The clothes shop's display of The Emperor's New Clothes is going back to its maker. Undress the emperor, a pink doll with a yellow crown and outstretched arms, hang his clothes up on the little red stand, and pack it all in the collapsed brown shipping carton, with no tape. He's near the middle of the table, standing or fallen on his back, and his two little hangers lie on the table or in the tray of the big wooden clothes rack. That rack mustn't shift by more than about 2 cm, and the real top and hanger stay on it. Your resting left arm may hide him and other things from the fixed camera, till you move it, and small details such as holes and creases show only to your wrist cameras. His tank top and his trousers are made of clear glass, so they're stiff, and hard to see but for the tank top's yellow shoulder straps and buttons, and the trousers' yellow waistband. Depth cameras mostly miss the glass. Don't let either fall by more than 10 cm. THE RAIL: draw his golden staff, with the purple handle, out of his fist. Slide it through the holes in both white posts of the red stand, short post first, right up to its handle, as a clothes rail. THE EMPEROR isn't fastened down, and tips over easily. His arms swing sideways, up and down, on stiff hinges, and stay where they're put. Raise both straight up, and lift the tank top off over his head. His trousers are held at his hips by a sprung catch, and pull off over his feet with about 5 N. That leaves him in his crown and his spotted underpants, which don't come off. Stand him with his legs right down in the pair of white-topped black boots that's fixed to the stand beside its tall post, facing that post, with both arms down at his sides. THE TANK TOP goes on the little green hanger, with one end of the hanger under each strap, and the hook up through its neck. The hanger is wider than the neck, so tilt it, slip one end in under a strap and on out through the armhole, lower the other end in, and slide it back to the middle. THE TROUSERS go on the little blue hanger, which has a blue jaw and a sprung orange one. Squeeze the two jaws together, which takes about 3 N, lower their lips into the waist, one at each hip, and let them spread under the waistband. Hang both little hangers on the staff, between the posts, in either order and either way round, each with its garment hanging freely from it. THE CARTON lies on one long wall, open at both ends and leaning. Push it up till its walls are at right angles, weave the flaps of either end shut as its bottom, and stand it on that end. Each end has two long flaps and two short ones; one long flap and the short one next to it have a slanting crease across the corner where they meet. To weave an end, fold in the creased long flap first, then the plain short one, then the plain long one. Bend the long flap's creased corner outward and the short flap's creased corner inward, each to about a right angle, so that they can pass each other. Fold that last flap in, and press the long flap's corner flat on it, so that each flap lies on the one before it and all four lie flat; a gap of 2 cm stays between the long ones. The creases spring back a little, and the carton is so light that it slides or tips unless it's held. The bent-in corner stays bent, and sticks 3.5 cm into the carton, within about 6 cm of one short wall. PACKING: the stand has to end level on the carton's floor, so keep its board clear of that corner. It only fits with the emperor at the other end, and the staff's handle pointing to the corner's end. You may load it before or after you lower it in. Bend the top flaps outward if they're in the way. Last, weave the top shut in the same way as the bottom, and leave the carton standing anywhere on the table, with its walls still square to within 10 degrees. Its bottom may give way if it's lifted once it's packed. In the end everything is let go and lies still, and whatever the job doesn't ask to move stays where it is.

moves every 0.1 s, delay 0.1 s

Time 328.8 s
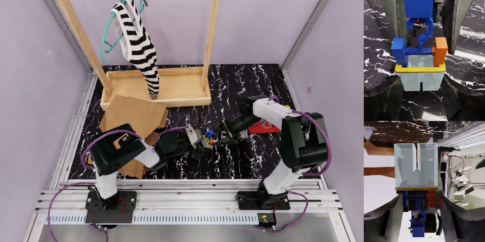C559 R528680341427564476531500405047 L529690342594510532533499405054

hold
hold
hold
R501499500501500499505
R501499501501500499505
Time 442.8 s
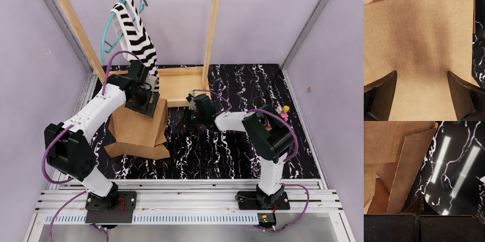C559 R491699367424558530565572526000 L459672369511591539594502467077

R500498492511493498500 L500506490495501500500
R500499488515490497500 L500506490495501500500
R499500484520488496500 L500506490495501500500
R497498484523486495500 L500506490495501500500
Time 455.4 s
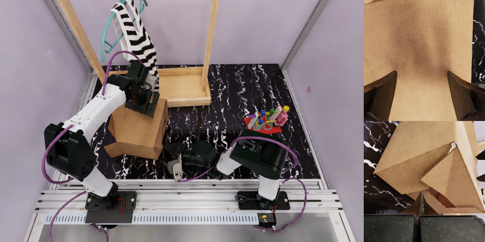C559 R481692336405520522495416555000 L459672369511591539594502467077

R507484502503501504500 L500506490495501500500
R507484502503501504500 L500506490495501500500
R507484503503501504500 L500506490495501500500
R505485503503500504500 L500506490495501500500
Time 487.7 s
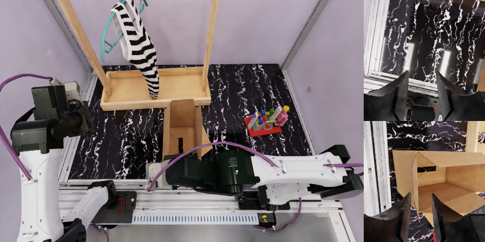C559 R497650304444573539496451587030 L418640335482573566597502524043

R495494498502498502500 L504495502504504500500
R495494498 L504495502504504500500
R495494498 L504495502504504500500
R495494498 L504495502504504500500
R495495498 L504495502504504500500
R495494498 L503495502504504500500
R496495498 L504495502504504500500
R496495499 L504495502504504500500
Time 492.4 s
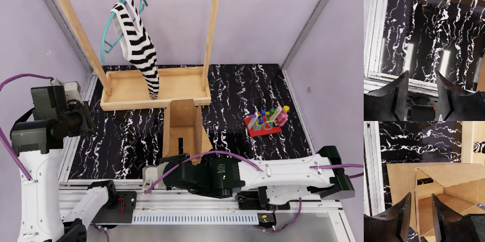C559 R490659308438566543498445583030 L419640335484573567598502522043

R505510502 L501496502503501501500
R505509502 L501496502503501501500
R504509502 L501496502503501500500
R504509502 L501496502503501500500
R504509502 L501496502503501500500
R505509502 L501496502503501500500
R504508502 L501496502503501501500
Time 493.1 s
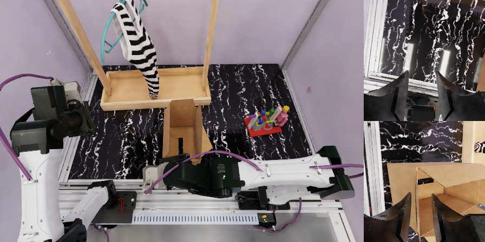C559 R490659308438566542498445583030 L419640335484573567598502522043

R504507502 L501496502503501501500
R503505501 L501496502503501500500
R503505501 L501496502503501500500
R503505501 L501496502503501500500
R503505501 L501496502503501501500
R503505501 L501496502503501501500
R503504501 L501496502503501500500
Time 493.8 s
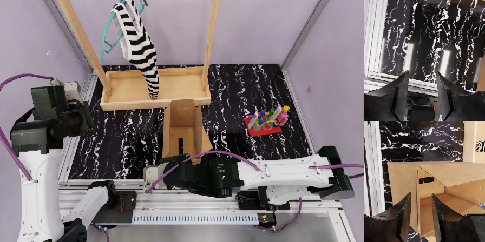C559 R491660308439567542497445584030 L419640335484573567598502522043

R502502501 L501496502503501500500
L501496502503501500500
L501496502503501500500
R500500500500501500470 L501496502503501501500
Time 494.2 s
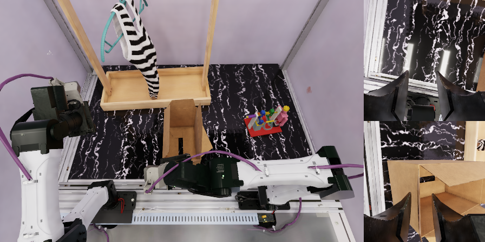C559 R491661308440568542497445584030 L419640335484573567598502522043

R500500500500500500470 L501496502503501501500
R500500500500500500481 L501496502503501501500
L501496502503501500500
L501496502503501500500
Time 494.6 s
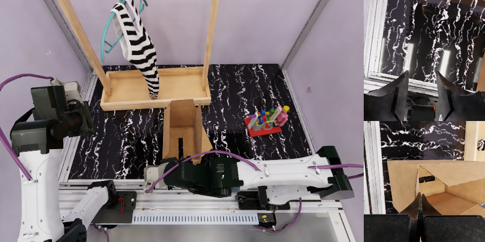C559 R491661308440568542497445584003 L419640335484573567598502522043

L501496502503501500500
L501496502503501500500
L501496502503501500500
L500496502503501500500
L501497503
L501497503
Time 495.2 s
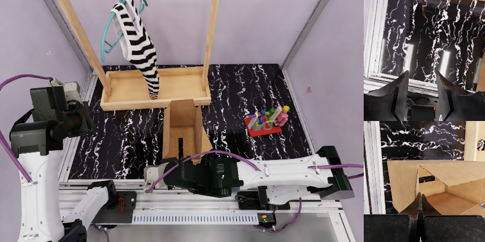C559 R491661308440568542497445584003 L419640334484572567598501521043

L501498503
L501498503
L501498503
L501498503
L501498504
L501498503
L501499502
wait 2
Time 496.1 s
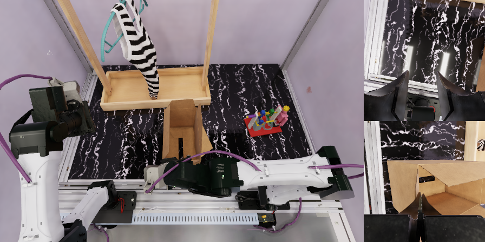C559 R491661308440568542497445584003 L419639335484571569598501521043

R507499501496499500498
R513499502492497499498
R524498504486494499498
R534497504481491497498
R540497502478489496498
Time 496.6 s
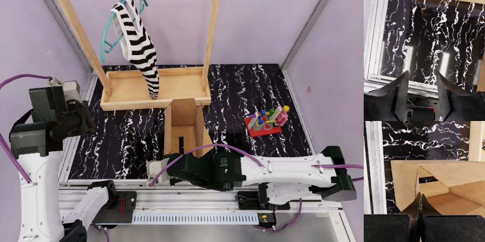C559 R494661311439570536496452588003 L419639335485571569598501521043

R541498499476487495498
R540501494475485494498
R539501492474483494498
R537497490474482495498
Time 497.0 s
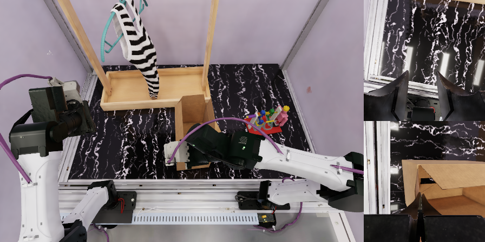C559 R506661316440578518491471595003 L419639335485571569598501521043

R537494489474482495498
R536494487474482495498
R532496486474482494498
R525497483478484495498
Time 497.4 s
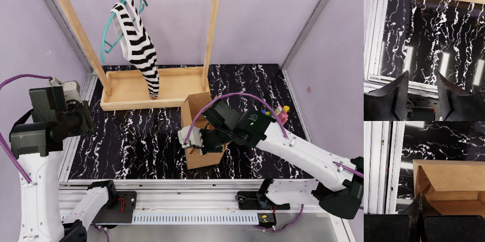C559 R517661320443582495481492598003 L419639335485571569598501521043

R522497481481485496498
R520497480483487497498
R520496482484489497498
R515496484487492498498
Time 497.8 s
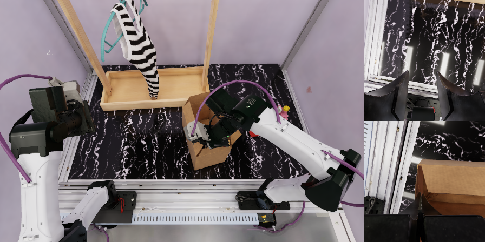C559 R522662320448583478471507595003 L419639335485571569598501521043

R510497483491494498498
R506499482495496498498
R503501482497497497498
R504501483496498497498
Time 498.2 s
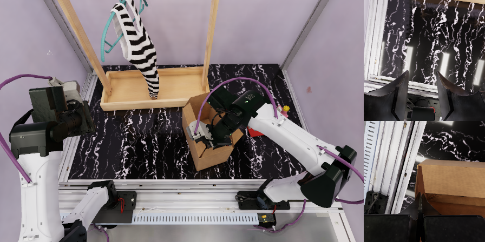C559 R524662319450582473468511594003 L419639335485571569598501521043

R504503482497498497498
R504504483498499497498
R504503485498500497498
R504501486498500497498
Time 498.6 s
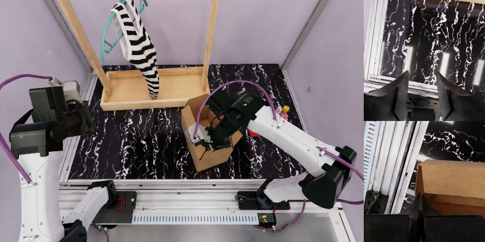C559 R524664317452583473466511593003 L419639335485571569598501521043

R504500489497501498498
R504500489496501498498
R504500489496500498498
R504500489496500497498
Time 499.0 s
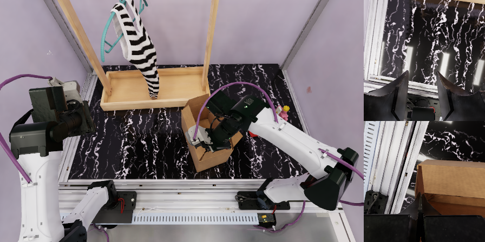C559 R524664317452583474466510593003 L419639335485571569598501521043

R504500489496500497498
R504500489496500497498
R504500489496500497498
R504500489496500497498
R504500490496500498498
R504500491496500498498
R504500492496500499498
R503500492497500499498
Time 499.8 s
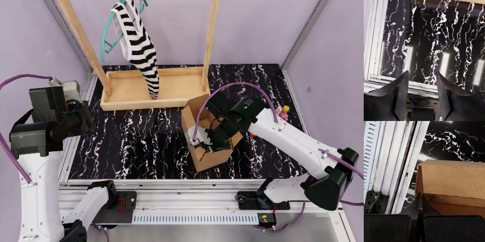C559 R524664317452584474466510593003 L419639335485571569598501521043

R503500492497500499498
R504500492497500499498
R504500493497500499498
R504500493497500499498
R504500493497500499498
R504500493497500499498
R504500493497500499498
R504500493497500499498
R504500494497500499498
R503500494497500499498
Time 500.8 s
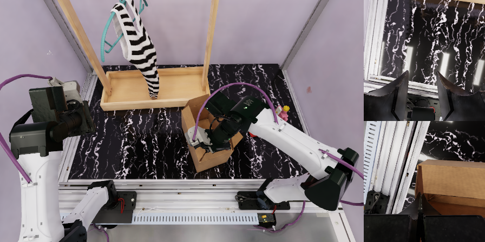C559 R524664316452584473466510594003 L419639335485571569598501521043

R503500495
R502500496
R502500496
R503496498500500502498
R505491499502500505498
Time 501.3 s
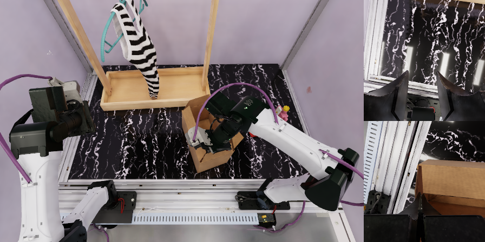C559 R524664316452584473466511593003 L419639335485571569598501521043

R506489501504500506498
R504486503505500508498
R501489505504500507520
R498493506503499506520
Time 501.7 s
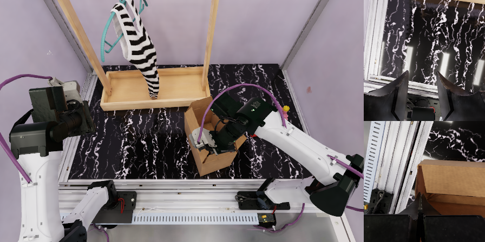C559 R527662314451583474467510594003 L419639335485571569598501521043

R496496506502498505518
R496497506502498505500
R496497506502498504500
R496497506502499504500
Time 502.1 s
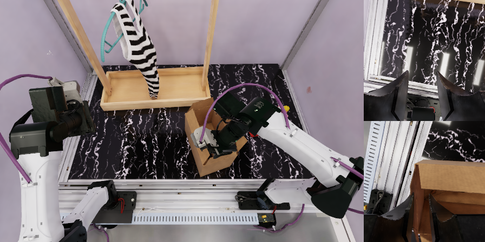C559 R527661314450583475467508594022 L419639335485571569598501521043

R496497506502499504500
R496491506502499507500
R496485506502499510500
R497476505503499515500
R497468504503499519500
R496462502504498522500
